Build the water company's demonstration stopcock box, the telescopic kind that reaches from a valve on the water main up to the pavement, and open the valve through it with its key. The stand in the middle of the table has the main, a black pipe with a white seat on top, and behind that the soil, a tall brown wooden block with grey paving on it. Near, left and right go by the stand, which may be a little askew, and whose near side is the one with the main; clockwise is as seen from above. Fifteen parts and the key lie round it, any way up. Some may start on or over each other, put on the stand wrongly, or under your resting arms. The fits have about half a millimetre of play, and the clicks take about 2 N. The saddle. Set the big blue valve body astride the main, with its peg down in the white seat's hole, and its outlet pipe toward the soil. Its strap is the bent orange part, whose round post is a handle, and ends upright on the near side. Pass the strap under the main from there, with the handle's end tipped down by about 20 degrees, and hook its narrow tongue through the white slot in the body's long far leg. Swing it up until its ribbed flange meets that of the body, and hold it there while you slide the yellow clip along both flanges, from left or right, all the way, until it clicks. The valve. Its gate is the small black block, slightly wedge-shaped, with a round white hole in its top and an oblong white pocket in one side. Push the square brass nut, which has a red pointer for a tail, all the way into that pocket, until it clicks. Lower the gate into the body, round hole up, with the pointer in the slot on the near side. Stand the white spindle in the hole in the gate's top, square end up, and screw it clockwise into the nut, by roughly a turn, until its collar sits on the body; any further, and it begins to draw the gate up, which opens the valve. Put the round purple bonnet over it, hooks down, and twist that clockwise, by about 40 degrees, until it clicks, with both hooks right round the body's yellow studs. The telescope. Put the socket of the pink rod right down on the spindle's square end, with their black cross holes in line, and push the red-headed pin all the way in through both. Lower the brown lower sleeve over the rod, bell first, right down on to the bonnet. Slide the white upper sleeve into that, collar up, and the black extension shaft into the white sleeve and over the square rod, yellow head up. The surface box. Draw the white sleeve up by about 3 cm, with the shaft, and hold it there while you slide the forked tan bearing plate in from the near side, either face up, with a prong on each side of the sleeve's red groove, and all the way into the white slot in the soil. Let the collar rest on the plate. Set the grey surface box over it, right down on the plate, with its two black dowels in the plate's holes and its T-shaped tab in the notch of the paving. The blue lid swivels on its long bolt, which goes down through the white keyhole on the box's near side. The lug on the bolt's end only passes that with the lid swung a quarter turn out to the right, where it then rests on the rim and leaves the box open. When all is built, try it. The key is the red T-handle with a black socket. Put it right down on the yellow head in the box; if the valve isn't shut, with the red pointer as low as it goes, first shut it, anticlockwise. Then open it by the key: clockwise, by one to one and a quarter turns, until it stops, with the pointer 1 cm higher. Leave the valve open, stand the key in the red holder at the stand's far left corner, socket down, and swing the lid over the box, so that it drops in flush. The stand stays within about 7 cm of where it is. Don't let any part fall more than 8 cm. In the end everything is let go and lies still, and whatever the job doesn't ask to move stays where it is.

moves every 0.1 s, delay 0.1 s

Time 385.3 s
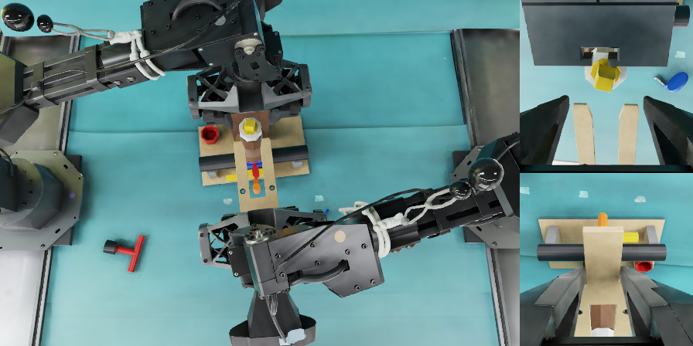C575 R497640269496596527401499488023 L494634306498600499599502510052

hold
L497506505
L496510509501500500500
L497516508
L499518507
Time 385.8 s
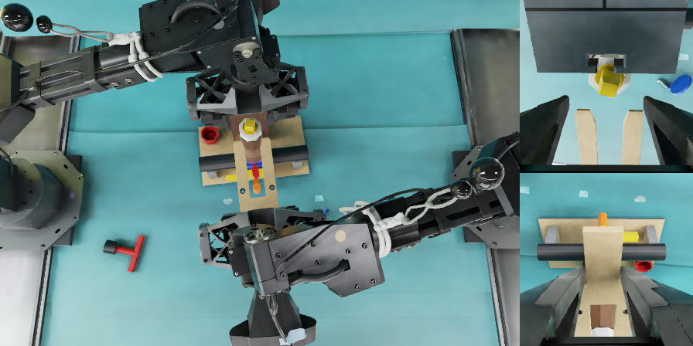C575 R497640269496596527401499488023 L493636306497600499599503511052

L500517504
L500516503
L500511504
L500508504
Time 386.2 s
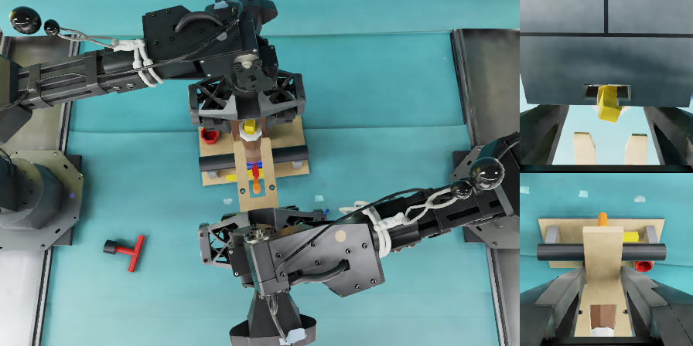C575 R497640269496596527401499488023 L493642307497600500599503511052

L502506502
L503503498
L503503499
L502503499
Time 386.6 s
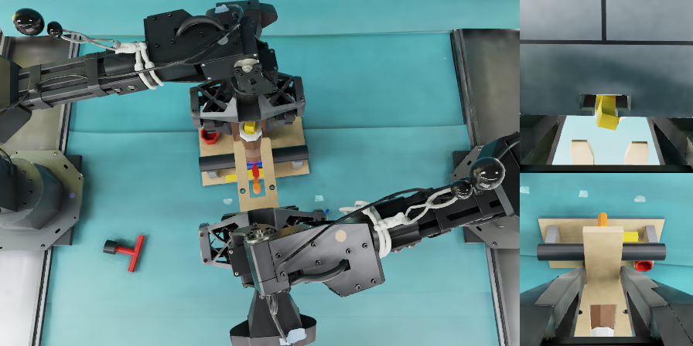C575 R497640269496596527401499488023 L493643307498600500599502511052

L502503500
L502503500
L501503500
L502503500
L501503500
L501502500
L501503500
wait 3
L500501501500500501460
L500500501500500501460
L500500500500500500462
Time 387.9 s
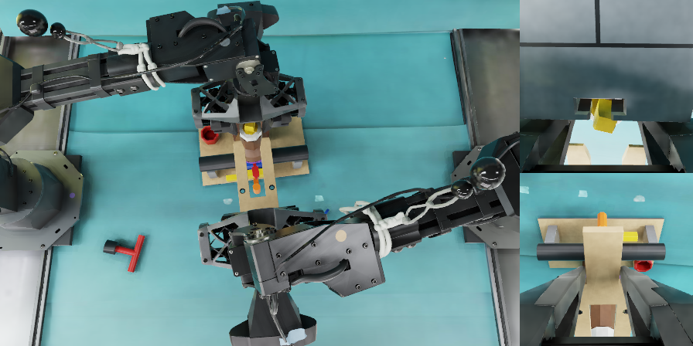C575 R497640269496596527401499488023 L493644307497600500599503511036

L501499500500500500467
L501499500500500500467
L501500500500500500467
hold
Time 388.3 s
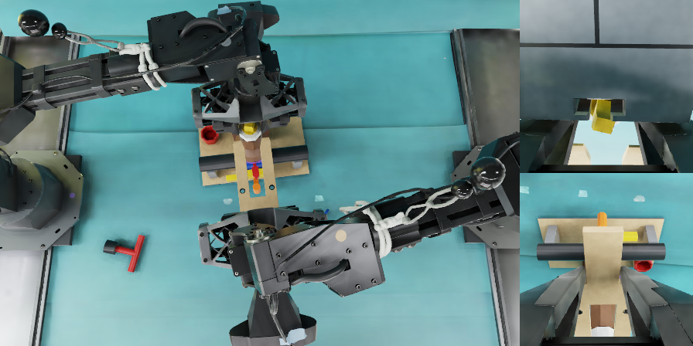C575 R497640269496596527401499488023 L493644307497600500599503511034

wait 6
L500498500
L500497501
L500494501
L499491501
L499494501
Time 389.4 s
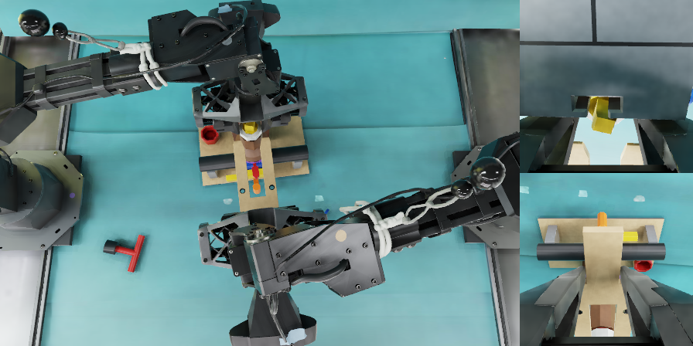C575 R497640269496596527401499488023 L493643307497600500599503511034

L500493500
L500492501
L500493500
L499493500
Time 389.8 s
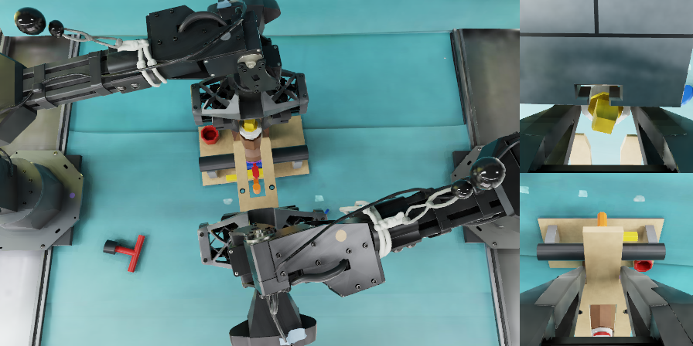C575 R497640269496596527401499488023 L493641307497600500599503511034

L499492501
L499493501
L500493500
L500491499
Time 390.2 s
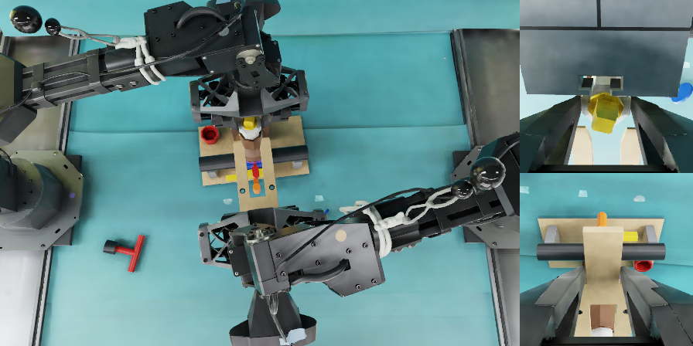C575 R497640269496596527401499488023 L493639307497600500599503511034

L500493500
L499493500
L500494500
L500495500
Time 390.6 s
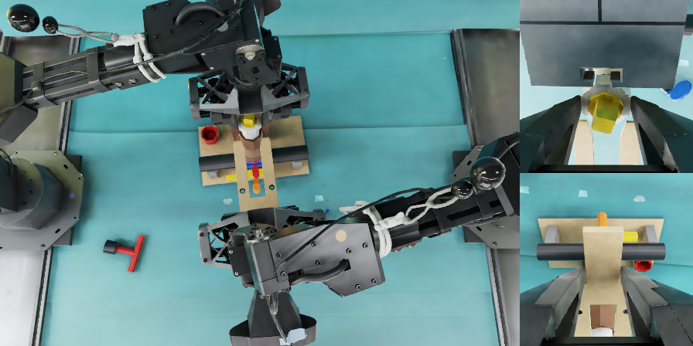C575 R497640269496596527401499488023 L493637307497600500599503511034

L500497500
L499498500
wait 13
L499498500
L500498500
L500497500
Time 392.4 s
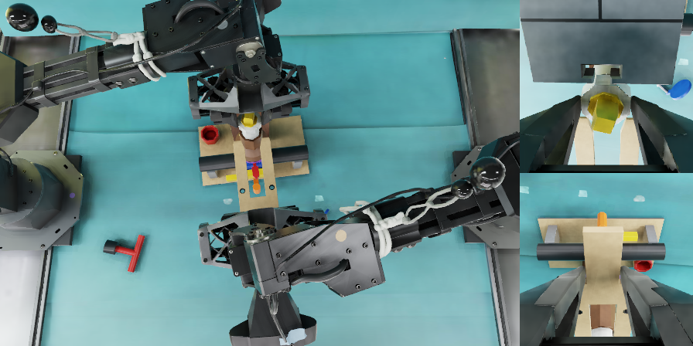C575 R497639269496596527401499488023 L493637307497600500599503511034

L500498500
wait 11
R501499502
R501499504
R501500506499501500490
R501500508
R501501508
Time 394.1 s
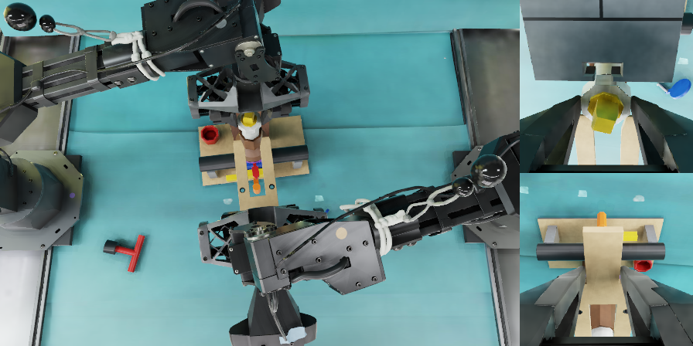C575 R497639269496596527401499489023 L493636307497600500599503511034

R501502508
R501501508
R501501509
R500501508
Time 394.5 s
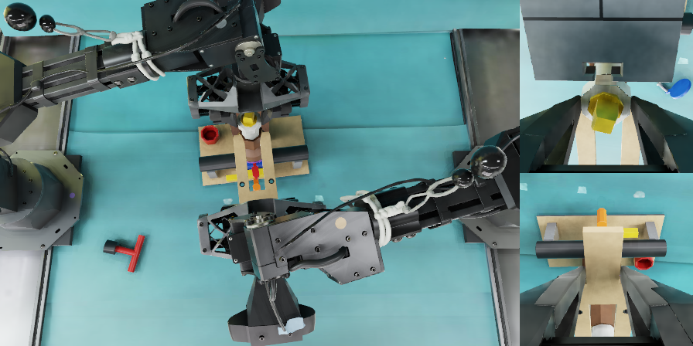C575 R497639271496596526401498489023 L493636307497600500599503511034

R501501509
R501501507
R502501507
R501501507
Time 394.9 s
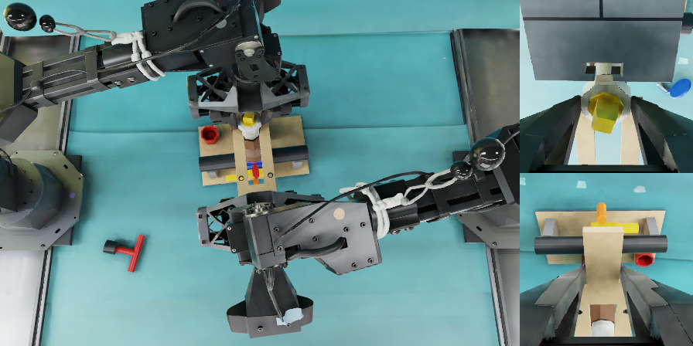C575 R497639274496596526401498489023 L493636307497600500599503511034

R501501508
R500502506
R500502505
R501504502
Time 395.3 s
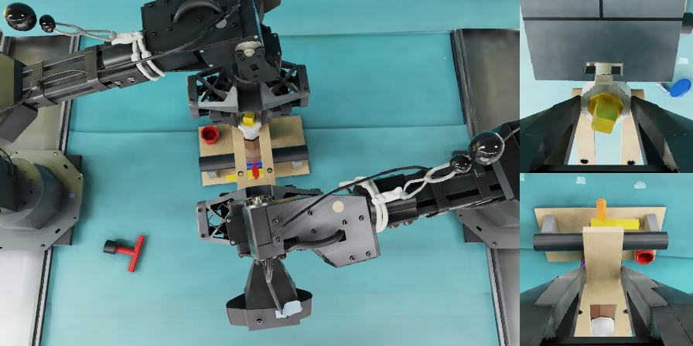C575 R497639275496596526401498489023 L493636307497600500599503511034

R501502501
R501502501
R501502502
R501502502
R501502502
R501502501
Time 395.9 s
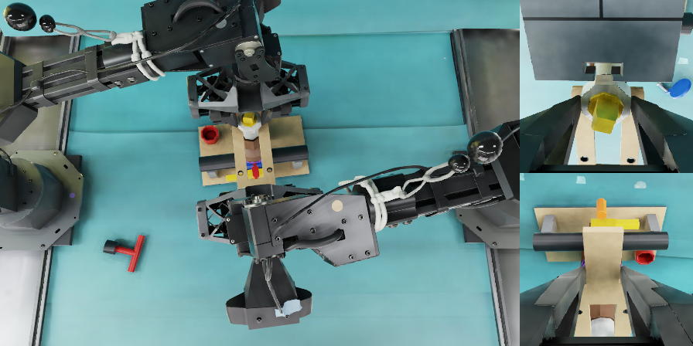C575 R497640275496596526401499489023 L493636307497600500599503511034

hold
hold
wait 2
L500500500500500501517
L500500500500500501517
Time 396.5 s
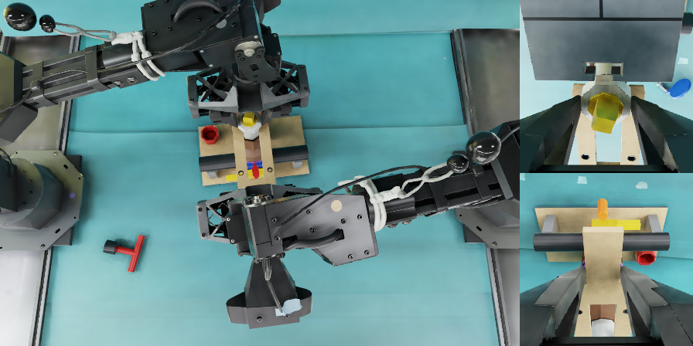C575 R497640276496596526401499489023 L493636307497600500599503511034

L501500500500500500514
hold
L501502501
L501502500
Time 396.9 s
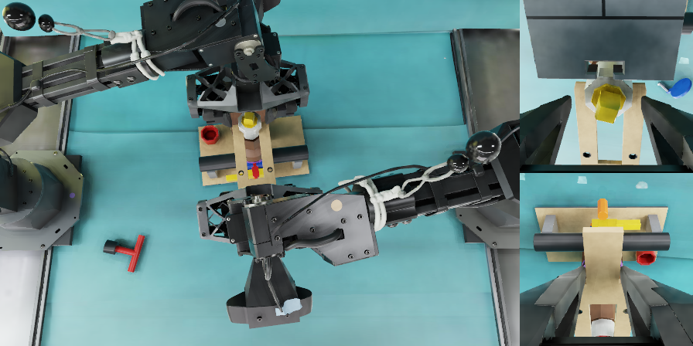C575 R497640276496596526401499489023 L493636307497600500599503511049

hold
L501487500
L501473500
L497459511502506493500
L494451520504512485500
L486447527508518477500
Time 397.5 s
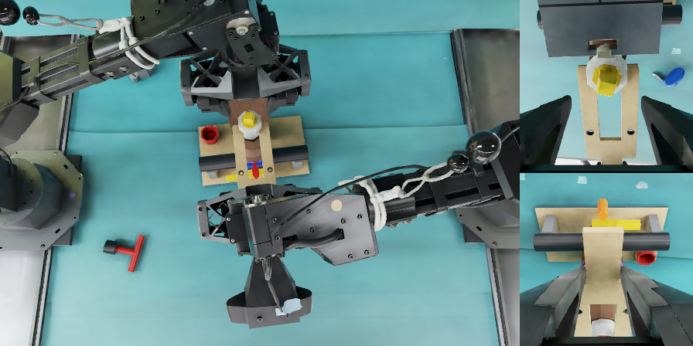C575 R497640276496596526401499489023 L493626308502600501600498504049

L479443531512521470500
L471450522517523470507
L468459514519524472507
L465469503522525475508
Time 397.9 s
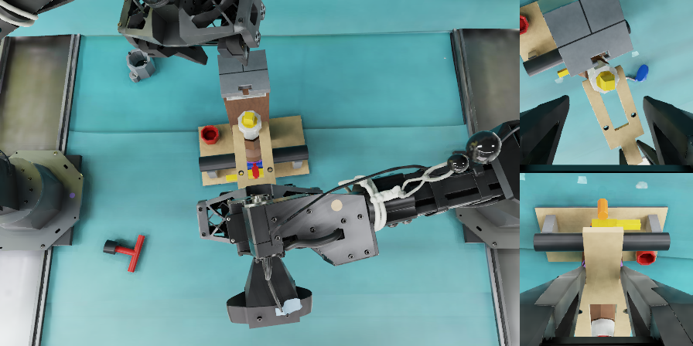C575 R497640276496596526401499489023 L486606316537592511590466474053

L463475498524524477505
L462482491526523478500
L461488486527523479500
L462494479528522480500
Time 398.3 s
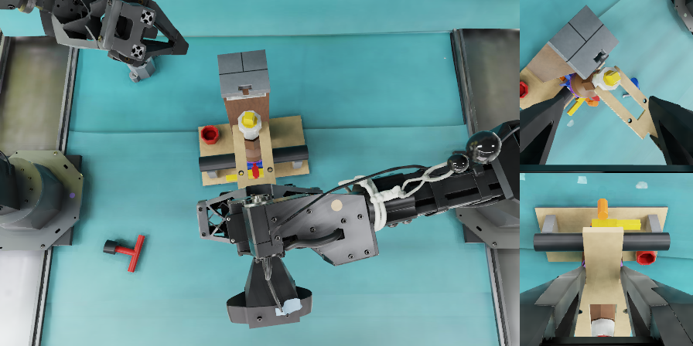C575 R497640276496596526401499489023 L472594314568571520564457436060

L463500473528522481500
L466506467528523481500
L467510464528523480500
L471514463526522481500
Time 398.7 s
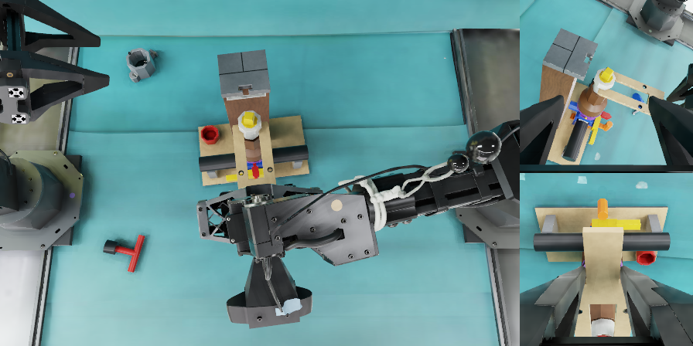C575 R497640276496596526401499489023 L456590304589541518531474409060

L474517463524521482500
L483518468517517487500
L491517474511513492500
L501516485505508498500
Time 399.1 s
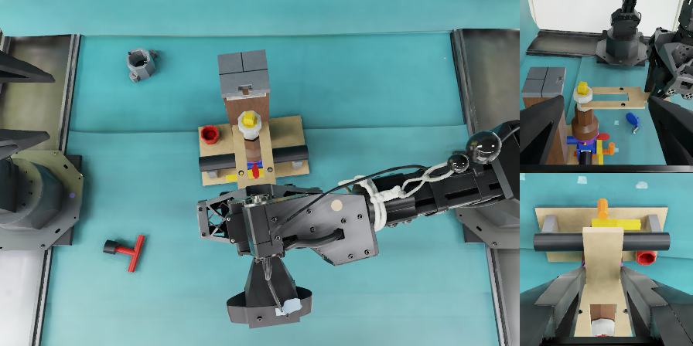C575 R497640276496596526401499489023 L444591292599515504504497400060

L507513493502504501500
L511513500500500504500
L511513502499499504500
L511512502500500504500
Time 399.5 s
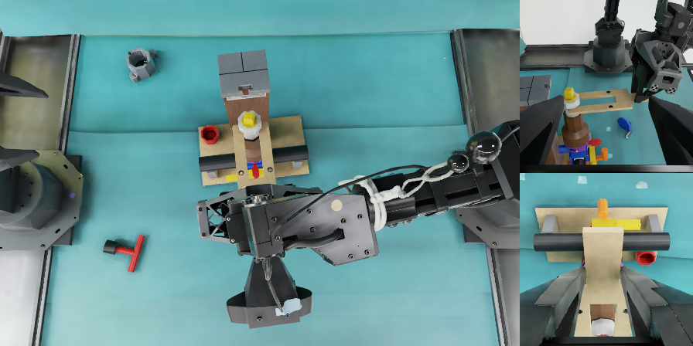C575 R497640276496596526401499489023 L442592288599511499499501400060

L511513500499500504500
L509510502499499503500
L505506500
L503503500
